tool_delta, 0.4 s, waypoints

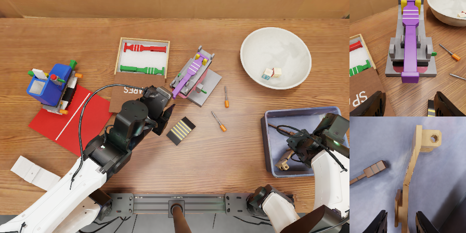R 426 742 128, 28 94 19, 56 0 -83, 28. L -21 611 235, 50 50 71, 82 1 -58, 41. Camera 816, 1 95 30, 100 -1 0

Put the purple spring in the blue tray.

R518491464503505499500 L519476472508505495501
